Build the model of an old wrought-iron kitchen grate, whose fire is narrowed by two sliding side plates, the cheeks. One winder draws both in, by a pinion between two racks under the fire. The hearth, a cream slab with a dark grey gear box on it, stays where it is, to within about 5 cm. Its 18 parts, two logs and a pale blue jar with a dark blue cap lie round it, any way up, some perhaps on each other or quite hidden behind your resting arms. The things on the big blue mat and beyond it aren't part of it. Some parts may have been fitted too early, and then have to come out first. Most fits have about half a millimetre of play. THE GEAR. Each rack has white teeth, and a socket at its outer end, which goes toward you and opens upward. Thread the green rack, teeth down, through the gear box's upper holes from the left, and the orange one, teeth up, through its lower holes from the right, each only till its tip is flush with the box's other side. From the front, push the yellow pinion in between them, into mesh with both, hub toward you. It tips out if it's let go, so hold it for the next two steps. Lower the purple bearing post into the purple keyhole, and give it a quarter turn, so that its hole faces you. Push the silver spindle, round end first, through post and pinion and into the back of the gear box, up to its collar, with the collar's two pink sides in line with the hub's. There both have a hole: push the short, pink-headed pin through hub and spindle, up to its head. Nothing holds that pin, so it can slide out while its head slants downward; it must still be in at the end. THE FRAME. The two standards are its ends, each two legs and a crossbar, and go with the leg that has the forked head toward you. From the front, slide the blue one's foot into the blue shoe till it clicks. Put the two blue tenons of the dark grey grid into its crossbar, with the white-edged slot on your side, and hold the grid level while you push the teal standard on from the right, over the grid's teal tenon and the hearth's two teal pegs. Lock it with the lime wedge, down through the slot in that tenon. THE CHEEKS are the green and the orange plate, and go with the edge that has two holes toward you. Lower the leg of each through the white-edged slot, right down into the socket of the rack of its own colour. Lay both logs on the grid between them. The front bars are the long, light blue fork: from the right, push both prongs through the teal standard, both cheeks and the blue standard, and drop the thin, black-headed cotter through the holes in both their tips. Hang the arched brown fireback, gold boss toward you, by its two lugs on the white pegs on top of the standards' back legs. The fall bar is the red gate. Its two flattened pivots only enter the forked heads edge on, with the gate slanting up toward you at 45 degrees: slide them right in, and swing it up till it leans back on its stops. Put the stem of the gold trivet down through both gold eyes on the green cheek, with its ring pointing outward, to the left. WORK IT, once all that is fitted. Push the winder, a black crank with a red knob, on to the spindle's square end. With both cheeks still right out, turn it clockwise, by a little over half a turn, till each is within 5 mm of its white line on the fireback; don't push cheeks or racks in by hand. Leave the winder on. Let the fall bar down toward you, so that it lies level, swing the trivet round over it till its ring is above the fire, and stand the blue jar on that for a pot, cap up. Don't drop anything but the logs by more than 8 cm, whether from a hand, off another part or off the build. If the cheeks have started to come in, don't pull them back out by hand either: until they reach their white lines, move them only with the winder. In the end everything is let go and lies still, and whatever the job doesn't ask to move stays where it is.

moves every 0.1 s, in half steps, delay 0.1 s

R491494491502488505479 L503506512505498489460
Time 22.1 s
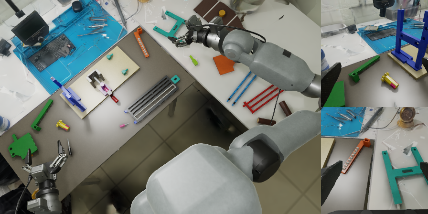C574 R515728395439558555567500574101e640688306 L396727281472527592596501529100e471739145

R481488484504478511480 L505510527509496476460
R479484484505470518485 L508516544515496463460e485520524
R473482477506462520500 L509516553520494456477e483520527
R470482475507456523500e497464516 L512528563524494445489
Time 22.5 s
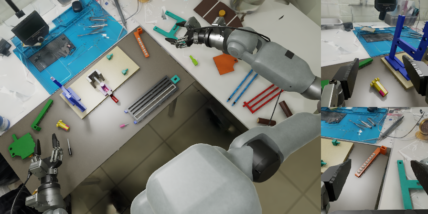C574 R509724390424549542550503587081e640689305 L397728287474524594593479531055e471744150

R463482470506448525500e483418547 L516530574528494436500
R470492475506452520500 L516528580530492435500e520552580
R477496483505458518500 L515524582530492435500e518540570
R481502484505464513500 L516530578528494436500
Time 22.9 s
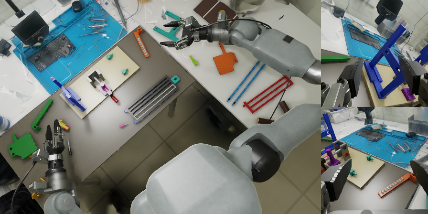C574 R500717382405529512513504599081e635675314 L399734302478516596570434527048e474753164

R484508488505468509500 L515526577528492436500
R485506489503476508500 L514524568524494443500e522522557
R487500494504482506500 L512520563524494449500e503510532
R492500494504486506500 L511526552518496457500
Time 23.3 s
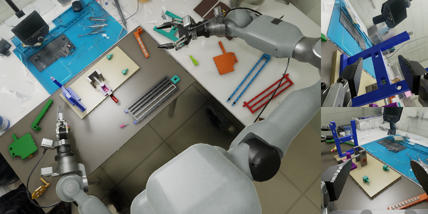C574 R496716378403521491491501600081e622661326 L401738316477506597533407513048e481760179

R492498498504488506500 L514520546516498461500
R496500500501494503500 L508514535512496470500e491504509
L504512529510496478500e472498489
L509514524505500485500
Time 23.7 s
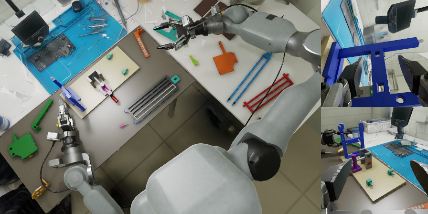C574 R495716377403518484484499599081e617660330 L403741324475501597508400503048e482761184

L508510521504500486500
L503502512503500493500e481498493
L504502506e478496485
L504502502
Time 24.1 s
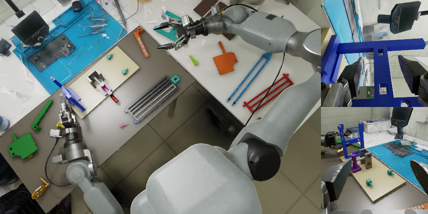C574 R494716377403518485484499599081e617660330 L403743327475500597500400500048e479761184

L504502502
hold
hold
L500498515
L499496530504500502500
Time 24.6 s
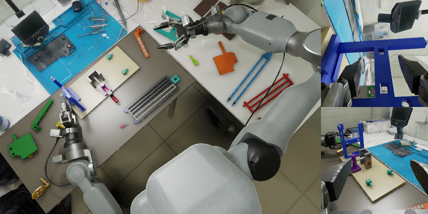C574 R494716377403518485484499599081e617660330 L404743327475500597501400501048e477761183

L497494540e446500506
L497498540500502500500e428496498
L498500532
L498500528
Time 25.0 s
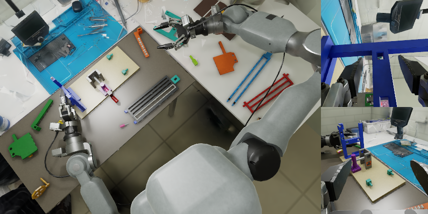C574 R494716377403518485484499599081e617660330 L403742334475499597501400499048e469761184

L495500520e458494500
L495498515e453492491
L500500509
L502500505
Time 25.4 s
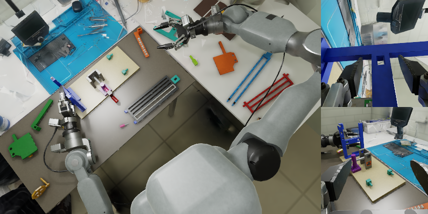C574 R494716377403518485484499599081e617660330 L402742338475499597501400500048e462760185

hold
hold
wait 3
L500500500500500500460
L500500500500500500460
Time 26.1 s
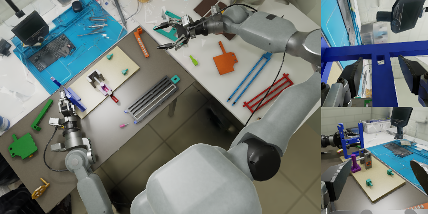C574 R494716377403518485484499599081e617660330 L402742338476499597501400500042e462760185

L500500500500500500464
L500500500500500500476
L500500500500500500476
L500500500500500500476
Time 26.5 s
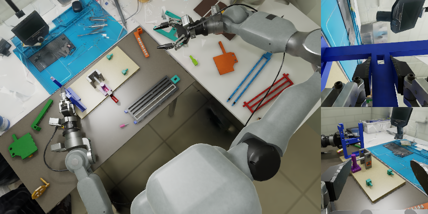C574 R494716377403518485484499599081e617660330 L402742338476499597501400500024e462760185

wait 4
L504500497
L508502493
L509500491
L511502492e482490476
L511502492e479488475
L510502493
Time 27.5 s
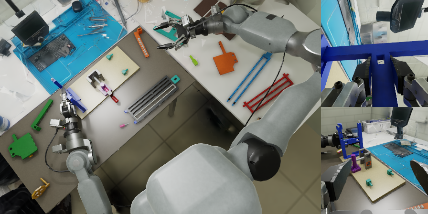C574 R494716377403518485484499599081e617660330 L403742337475499597501400499024e461759182

L511502492
L511502490
L513502491
L511502492e492494483
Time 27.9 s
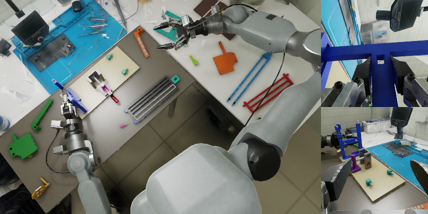C574 R494716377403518485484499599081e617660330 L404742336475499597501400499024e460758180

L511502492e491492482
L511502492
L508502493
L500500500
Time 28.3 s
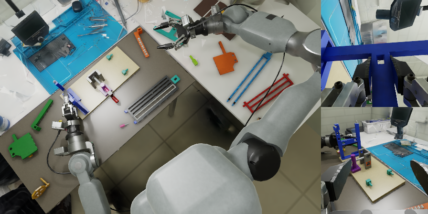C574 R494716377403518485484499599081e617660330 L405742334475499597501400499024e459758178

L500500500
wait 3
L504500495
L509500491
L509500491
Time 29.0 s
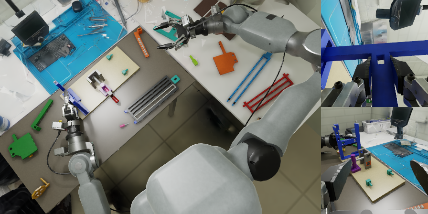C574 R494716377403518485484499599081e617660330 L406742334476499597501400499024e459757177

L509500491
L511500490
L511500492
L509500491
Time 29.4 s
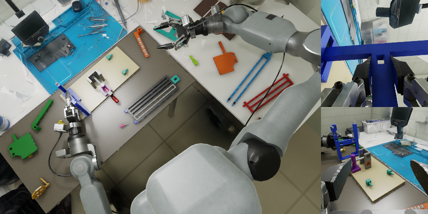C574 R494716377403518485484499599081e617660330 L407742332476499597501400500024e460757175

L510500489
L509500491
L509500491
L511500490
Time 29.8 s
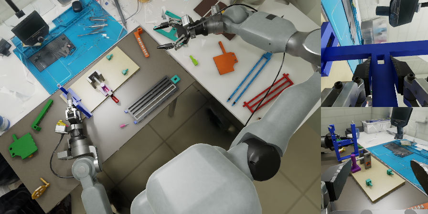C574 R494716377403518485484499599081e617660330 L409742331476499597501400500024e461756173

L511500492
L509500491
L510500489
L509500491
